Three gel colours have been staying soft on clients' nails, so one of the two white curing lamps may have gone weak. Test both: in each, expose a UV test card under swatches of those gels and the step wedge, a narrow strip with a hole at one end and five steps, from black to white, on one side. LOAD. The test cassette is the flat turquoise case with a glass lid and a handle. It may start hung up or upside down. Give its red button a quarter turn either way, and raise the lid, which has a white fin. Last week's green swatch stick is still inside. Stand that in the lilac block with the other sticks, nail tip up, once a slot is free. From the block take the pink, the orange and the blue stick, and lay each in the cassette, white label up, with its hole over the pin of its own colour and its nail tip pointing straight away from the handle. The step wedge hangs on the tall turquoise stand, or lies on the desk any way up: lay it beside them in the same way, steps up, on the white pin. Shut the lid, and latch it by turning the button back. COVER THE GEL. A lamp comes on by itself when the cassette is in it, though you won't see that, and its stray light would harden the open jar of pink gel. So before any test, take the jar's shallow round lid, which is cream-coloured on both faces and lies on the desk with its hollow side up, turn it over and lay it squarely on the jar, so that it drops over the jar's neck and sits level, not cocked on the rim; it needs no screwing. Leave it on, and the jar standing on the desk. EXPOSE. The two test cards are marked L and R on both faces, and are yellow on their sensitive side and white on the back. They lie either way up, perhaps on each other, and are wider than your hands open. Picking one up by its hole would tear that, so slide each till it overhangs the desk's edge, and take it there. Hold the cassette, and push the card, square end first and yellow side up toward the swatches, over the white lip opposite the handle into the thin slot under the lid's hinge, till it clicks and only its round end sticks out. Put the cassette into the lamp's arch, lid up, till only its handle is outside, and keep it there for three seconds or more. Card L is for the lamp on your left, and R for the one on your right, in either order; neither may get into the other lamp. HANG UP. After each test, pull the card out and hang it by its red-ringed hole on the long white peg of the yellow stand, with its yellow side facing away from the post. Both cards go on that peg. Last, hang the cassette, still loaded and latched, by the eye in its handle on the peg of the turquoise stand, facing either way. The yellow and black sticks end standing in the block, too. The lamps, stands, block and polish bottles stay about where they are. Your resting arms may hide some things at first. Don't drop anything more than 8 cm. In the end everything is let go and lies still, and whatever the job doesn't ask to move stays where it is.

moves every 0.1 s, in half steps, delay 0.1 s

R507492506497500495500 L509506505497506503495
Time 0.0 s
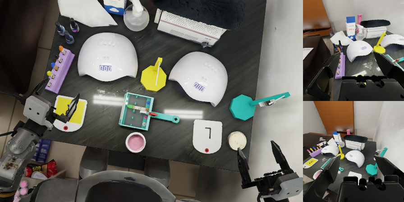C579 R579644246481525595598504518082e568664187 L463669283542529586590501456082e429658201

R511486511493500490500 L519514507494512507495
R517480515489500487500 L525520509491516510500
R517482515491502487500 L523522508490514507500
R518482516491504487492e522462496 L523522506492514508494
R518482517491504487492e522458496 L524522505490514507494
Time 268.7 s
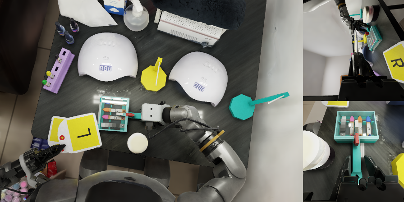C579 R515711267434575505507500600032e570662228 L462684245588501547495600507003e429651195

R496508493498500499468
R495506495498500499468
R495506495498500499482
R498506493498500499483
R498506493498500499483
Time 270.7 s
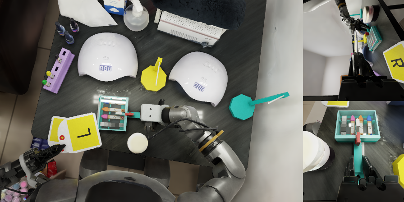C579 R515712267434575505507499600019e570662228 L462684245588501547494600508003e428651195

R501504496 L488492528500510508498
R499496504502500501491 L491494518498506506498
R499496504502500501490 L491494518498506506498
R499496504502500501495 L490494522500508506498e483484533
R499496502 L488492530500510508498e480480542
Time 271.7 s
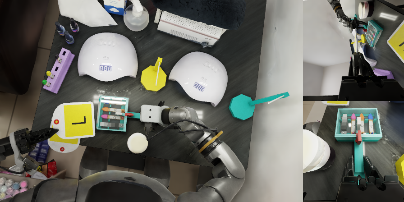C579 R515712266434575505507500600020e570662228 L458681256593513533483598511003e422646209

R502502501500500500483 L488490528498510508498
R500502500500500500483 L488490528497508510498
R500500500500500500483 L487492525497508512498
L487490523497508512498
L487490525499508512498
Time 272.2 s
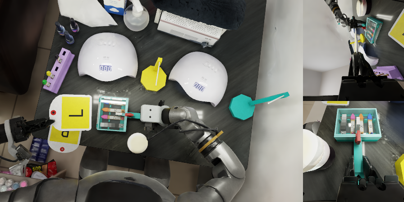C579 R515712266434575505507500600018e570662228 L456678262595519526477597512003e421643217

L487490523499508512498
L489496516498506508498
L493502504496502505498
L496504499
R500490500
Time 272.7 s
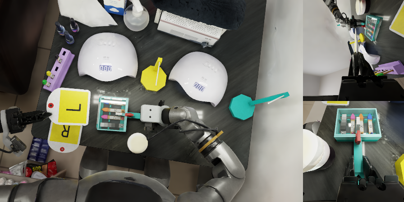C579 R515712266434575505507500600018e570662228 L454676265595523522474596512003e421640222

R500480500 L497500503
R500482500
R496478501
R491472502
R493472502
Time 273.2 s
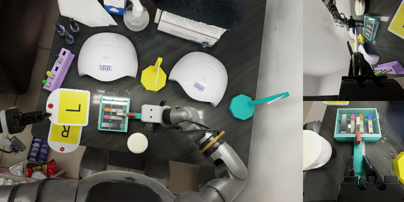C579 R516711266436577505508500600018e571661228 L454676265594524522473596512003e421640222

R490474506502498507490
R490476507503498511490
R489476509505498512490
R489478509504498514490
R492484506504498509490
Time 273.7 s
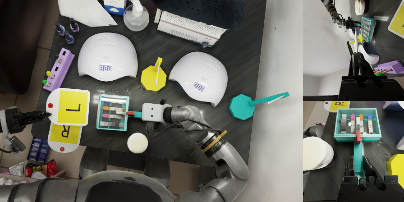C579 R515707267433574505507499600018e572660228 L454676266594524522473595512003e421640222

R492484506504498516490
R492484506507498521490
R492482506508498523490
R492482506507498521490
R492480506507498521490 L502504501
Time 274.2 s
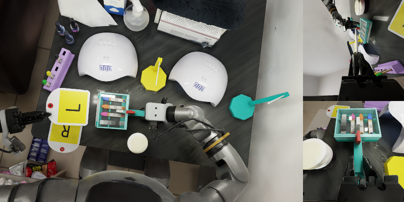C579 R515705268427568507507497600018e572661226 L454676266594524522473595512003e421640222

R492480506508498523490 L506506500
R491478504509496525490 L507510498
R493480504508496523490 L507512498
R495480503509498521490 L509510498
R498482499507498519490 L509510496
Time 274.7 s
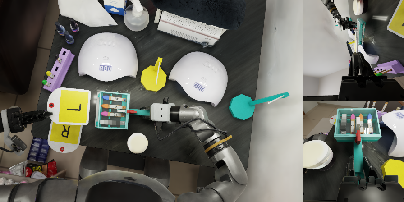C579 R515703269419557508506493600018e572662225 L454677266594526522471595513003e421641222

R499480498507498519490 L509510496
R499482498508498517490 L511506499
R496484499505500512490 L509504498
R494488500504500509490 L505502497
R494488500502500507490 L504500499
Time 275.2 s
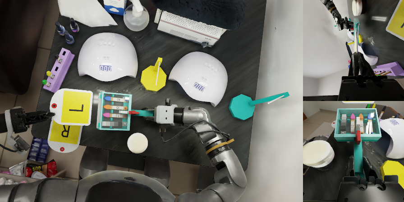C579 R516702268414551509505490599018e571663223 L456679266594527522470595512003e421642222

R494490500502500507490
R496492501
R496492501
R498496501
hold
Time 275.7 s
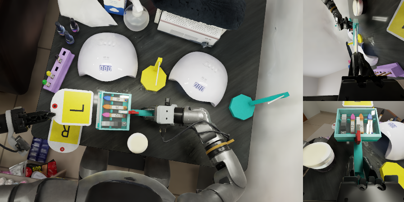C579 R515700268413549510506490599018e571663223 L456679266594526522471595512003e421642222

hold
hold
hold
L503502497
L508506494502500499498
L510506494
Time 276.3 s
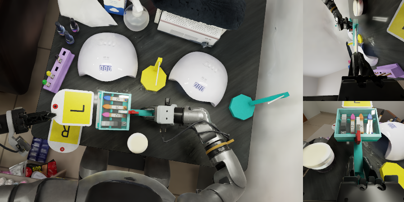C579 R515700268413548510506490599018e571664223 L457679265594525522472595511003e421642222

L509504498
L504502501
hold
hold
hold
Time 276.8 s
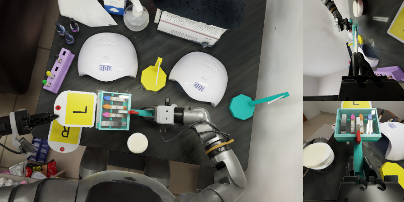C579 R515700268413548510506490599018e571664223 L458680265594524522473595512003e421644221

hold
L502502501
L504506501
L506508502
L506508500
L507508498
L509506498
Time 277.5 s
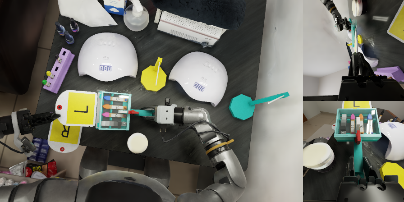C579 R515700268413548510506490599018e571664223 L459681265594525522472595512003e421645221

L511504499
L511504499
L513504499
L515504500
L515504500
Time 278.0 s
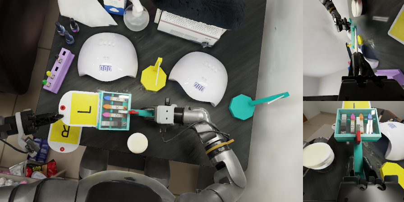C579 R515700268413548510506490599018e571664223 L461682265594524523472595513003e421646221

L515504498
L509502498
L505500497
L503500497
L505500497
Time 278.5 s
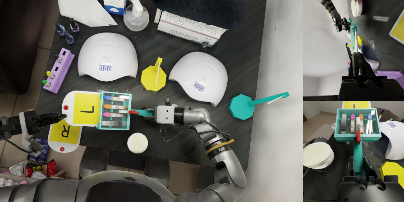C579 R515700268413548510506490599018e571664223 L463683265594525523472595512003e421647220

L503500497
L503500497
hold
hold
hold
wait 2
